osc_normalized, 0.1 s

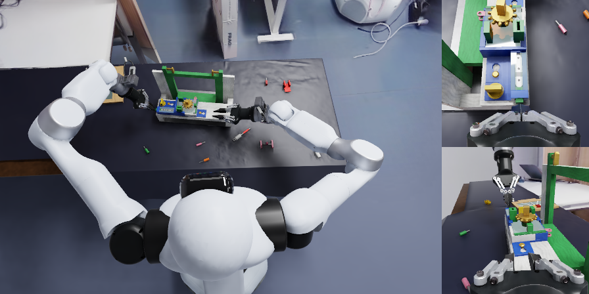R 509 -31 113, 27 90 -34, 95 -30 -3, 23. L 566 244 95, -7 -41 -91, -98 18 0, 0. Camera -28 -21 1167, 34 -2 -94, -9 -100 -1

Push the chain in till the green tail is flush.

[0.000, 0.000, 0.000, 0.000, 0.000, 0.000, 0.49, -0.002, -0.001, 0.000, 0.000, 0.000, 0.000, 1.00]
